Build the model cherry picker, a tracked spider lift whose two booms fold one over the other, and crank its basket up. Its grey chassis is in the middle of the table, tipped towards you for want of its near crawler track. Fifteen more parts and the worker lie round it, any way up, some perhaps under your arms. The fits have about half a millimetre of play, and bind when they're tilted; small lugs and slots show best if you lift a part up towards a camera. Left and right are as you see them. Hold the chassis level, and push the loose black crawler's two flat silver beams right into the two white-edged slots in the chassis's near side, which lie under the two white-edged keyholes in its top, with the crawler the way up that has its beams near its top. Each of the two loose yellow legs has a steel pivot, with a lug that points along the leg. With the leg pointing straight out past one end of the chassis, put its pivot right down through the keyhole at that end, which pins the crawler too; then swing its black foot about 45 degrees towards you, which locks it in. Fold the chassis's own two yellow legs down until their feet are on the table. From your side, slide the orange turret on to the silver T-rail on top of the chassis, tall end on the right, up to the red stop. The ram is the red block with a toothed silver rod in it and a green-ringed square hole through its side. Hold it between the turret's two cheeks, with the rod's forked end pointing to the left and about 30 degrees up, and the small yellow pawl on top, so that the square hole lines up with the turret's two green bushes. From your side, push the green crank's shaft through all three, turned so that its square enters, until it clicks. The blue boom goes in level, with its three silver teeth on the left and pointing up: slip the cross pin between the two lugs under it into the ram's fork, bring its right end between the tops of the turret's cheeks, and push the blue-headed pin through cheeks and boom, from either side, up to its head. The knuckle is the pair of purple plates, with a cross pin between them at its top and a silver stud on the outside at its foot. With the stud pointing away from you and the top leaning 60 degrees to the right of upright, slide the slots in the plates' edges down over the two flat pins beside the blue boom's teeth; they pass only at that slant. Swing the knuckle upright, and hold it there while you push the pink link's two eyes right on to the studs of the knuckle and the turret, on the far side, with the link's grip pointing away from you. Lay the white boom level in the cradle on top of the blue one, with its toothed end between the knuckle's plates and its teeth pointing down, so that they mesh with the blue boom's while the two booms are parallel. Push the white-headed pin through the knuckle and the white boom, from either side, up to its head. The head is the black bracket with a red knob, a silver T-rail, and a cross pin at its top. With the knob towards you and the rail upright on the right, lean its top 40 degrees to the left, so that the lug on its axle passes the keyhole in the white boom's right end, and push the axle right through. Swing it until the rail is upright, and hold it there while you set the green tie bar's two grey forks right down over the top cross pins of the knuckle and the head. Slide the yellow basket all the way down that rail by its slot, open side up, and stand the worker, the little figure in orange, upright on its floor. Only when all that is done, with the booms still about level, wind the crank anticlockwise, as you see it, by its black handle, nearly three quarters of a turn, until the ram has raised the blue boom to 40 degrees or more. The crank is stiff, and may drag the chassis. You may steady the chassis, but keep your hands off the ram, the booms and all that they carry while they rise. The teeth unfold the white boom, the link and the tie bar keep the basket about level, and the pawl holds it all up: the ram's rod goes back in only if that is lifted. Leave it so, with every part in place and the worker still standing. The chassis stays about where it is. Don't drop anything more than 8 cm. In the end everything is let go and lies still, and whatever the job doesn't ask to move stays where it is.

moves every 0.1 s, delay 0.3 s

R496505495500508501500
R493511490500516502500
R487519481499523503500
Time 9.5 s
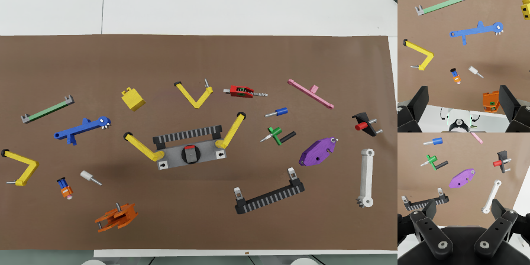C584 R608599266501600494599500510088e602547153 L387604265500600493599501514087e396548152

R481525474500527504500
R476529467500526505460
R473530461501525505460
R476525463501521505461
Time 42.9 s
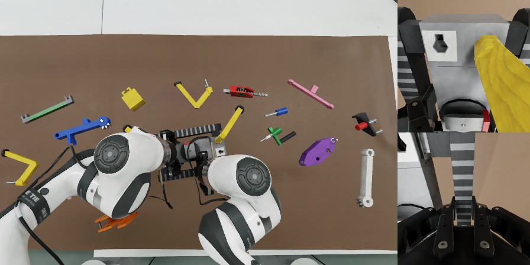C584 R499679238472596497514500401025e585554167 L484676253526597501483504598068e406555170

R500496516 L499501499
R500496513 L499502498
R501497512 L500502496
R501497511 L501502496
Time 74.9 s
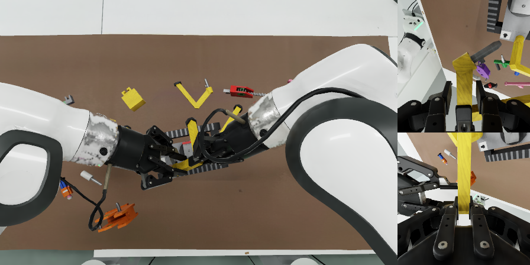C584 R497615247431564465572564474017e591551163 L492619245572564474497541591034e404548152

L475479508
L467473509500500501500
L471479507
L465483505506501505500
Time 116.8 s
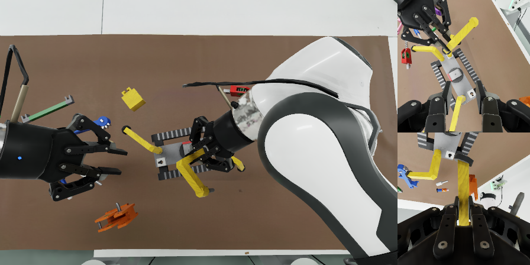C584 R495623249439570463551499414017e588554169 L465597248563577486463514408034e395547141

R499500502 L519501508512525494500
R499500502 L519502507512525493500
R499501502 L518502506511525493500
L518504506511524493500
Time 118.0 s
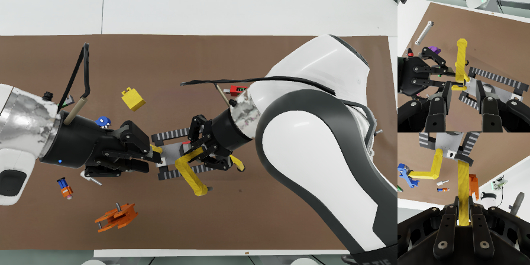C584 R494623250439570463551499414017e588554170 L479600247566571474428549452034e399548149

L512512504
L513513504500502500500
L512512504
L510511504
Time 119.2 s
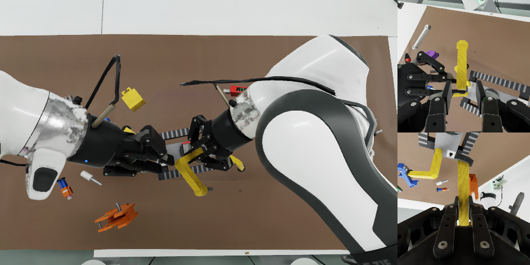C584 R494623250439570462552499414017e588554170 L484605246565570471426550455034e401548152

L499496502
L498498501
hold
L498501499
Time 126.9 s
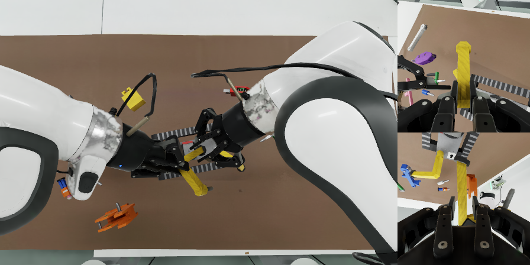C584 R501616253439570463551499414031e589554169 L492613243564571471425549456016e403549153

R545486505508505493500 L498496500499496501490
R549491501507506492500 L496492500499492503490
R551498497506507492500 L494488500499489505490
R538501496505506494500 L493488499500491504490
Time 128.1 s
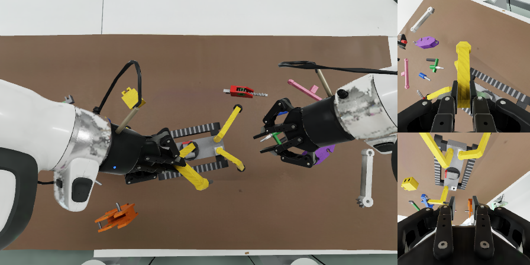C584 R536613257449584482538504408031e597547153 L490607245563575480433539437016e401548148

R536507494503505496500 L479503491501488506490
R539508495503505495500 L478504491501487507490
R544510495503506494500 L475505491500485507490
R535508495503504496500 L479505491501488506490
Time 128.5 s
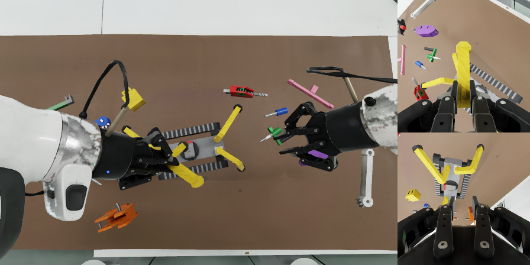C584 R548615256452587486534504406031e599546148 L487607245561578486439535429016e399547144

R536508495503504496500 L478506491501488506490
R538509495503504495500 L476508492501487507490
R544511495503505494500 L474509492500485507490
R535508495503504496500 L478507492501488506490
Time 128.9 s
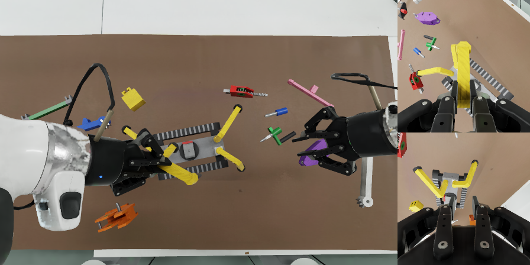C584 R559618255456589490529504404031e600545144 L483607245558581492447530421016e398547140

R536509495504503495500 L477508491501488506490
R538510494504502493500 L476510491501487506490
R543511494505502491500 L474512492501486507490
R534508495504501493500 L478511492501489506490
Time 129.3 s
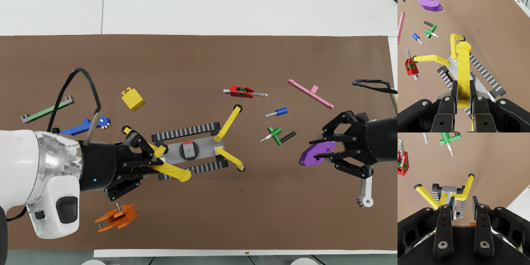C584 R571621254460591493524503403031e601545140 L478609245555583497457525414016e396546136

R521503496503501496500 L475515491500486507490
R509500497 L471519492499481508490
R504499499 L467526492499478509490
R503498500 L465531491498476510490
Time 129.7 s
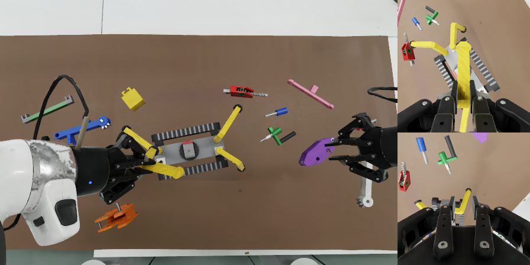C584 R581625253466594496523504403031e601545137 L474611245551586501467521408016e396547133

R503498501 L465537490497476510490
R503498501 L467540490497476510490
R502498500 L470545490496478510490
L474547491496479510490
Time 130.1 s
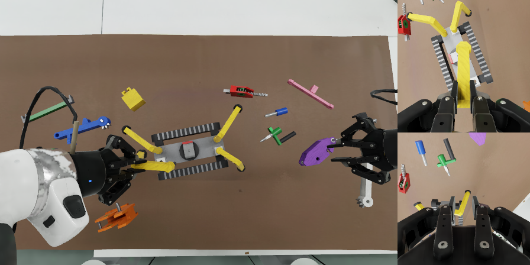C584 R582625252467594496523504403031e601545136 L467619245543590507488514402016e396547130

L478539492497484509490
L483537494497489508490
L486535496496492506490
L488535499496494506490
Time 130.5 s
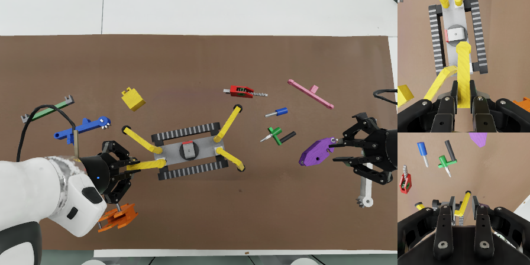C584 R582624252467594498523505403031e601545135 L461632244534594509509506401016e397547128

L490533500497496505490
L492525501498497505490
L493521501499499504490
L493518500500500504490
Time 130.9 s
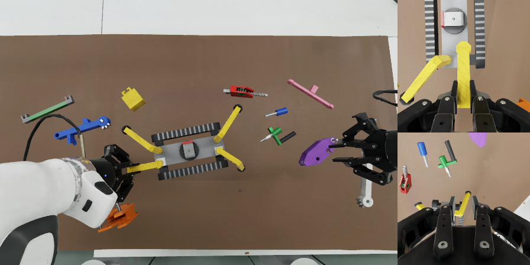C584 R582624252468595498523505403031e601545135 L459640243530595506517501401016e399547130

L493516500501500503490
L493515500502500503490
L493515500502500503490
L493515499502501503490
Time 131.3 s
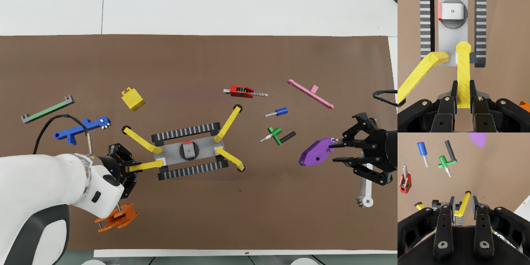C584 R582624252468595498523505403031e601545135 L459645243529596503518498402016e400546134

L494515498501501503490
L494513498501501503490
L494510499502501503490
L494507499502501503490
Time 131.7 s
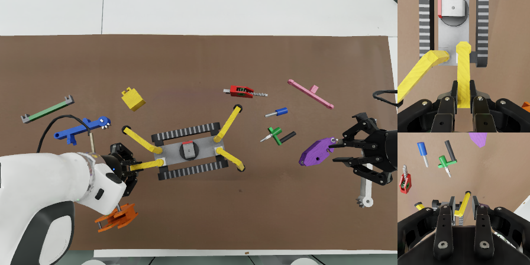C584 R582624252468595498523505403031e601545135 L458648243529596503519498402016e400546135

L494506499502501503490
L494505498502501503490
L494505499502501503490
L494504499502501502490
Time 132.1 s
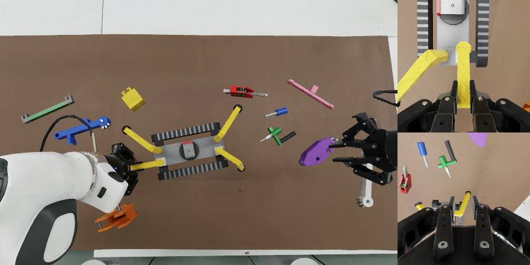C584 R582624252468595498523505403031e601545135 L458649243528596503519497402016e400547136

L496503498
L497501498
L498499498
L499498499
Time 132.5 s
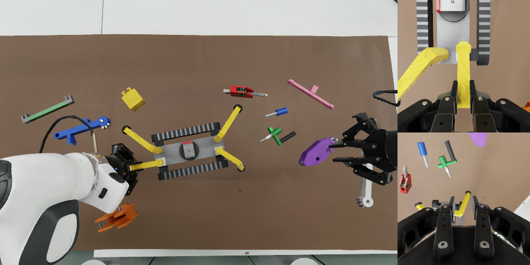C584 R582624252468595498523505403031e601545135 L457651243527596504518499402016e400547136

L499497499
L499497499
L499497499
L499498498
L499499498
L499500498
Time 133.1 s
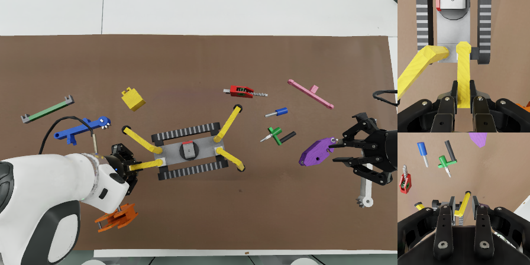C584 R582624252468595498523505403031e601545135 L457651243526596504518499402016e400547136

hold
hold
hold
hold
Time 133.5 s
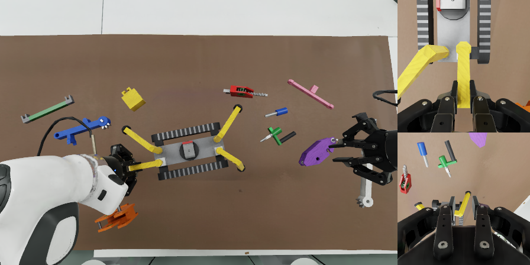C584 R582624252468595498523505403031e601545135 L457650243526596505518500402017e400546135

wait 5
L499503500500500499490
L499506500501500498490
L499506500
L500506500
L501505501
L502505502
L503505502
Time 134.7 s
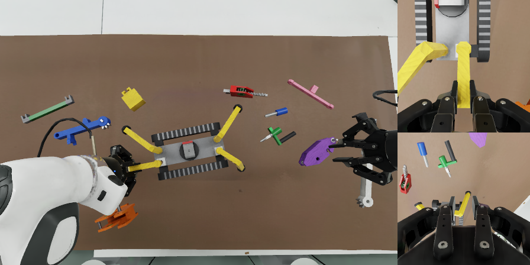C584 R582624252468595498523505403031e601545135 L456652242526597504518500402017e400546135

L503506502
L503507502
L504507501
L504506501
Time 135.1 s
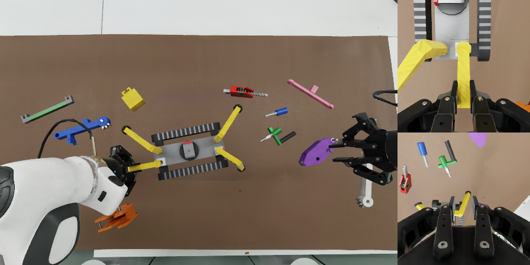C584 R582624252468595498523505403031e601545135 L455653242526597505518500402017e400546135

L504506501
L504506501
L504506501
L504505501
L503504501
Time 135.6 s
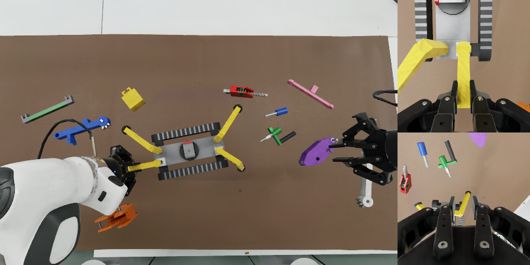C584 R582624252468595498523505403031e601545135 L455653242526596506518501402017e400546135

L503502501
L503502501
L502501501
L502500501
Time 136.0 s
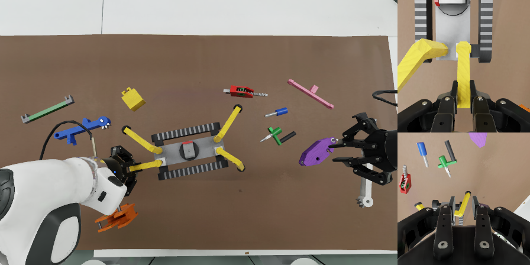C584 R582624252468595498523505403031e601545135 L456654242528596506518501402017e400546135

L502499500
L502499500
L502499500
hold
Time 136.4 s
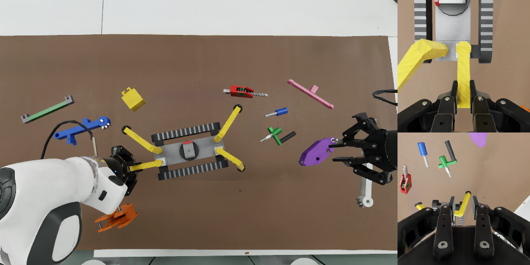C584 R582624252468595498523505403031e601545135 L456655242528596506518501402017e400546136

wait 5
L502501500
L502504500499500502490
L502507500500501501490
L502510500502501501490
L501513500501502500490
L500514501501501498490
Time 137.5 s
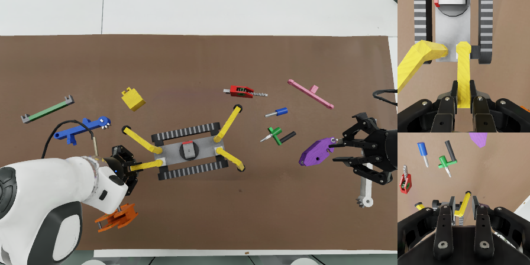C584 R582624252468595498523505403031e601545135 L456655243528596505518500402016e400547136

L500513501499500498490
L500511501498499498490
L501508500498498500490
L501506499498497502490
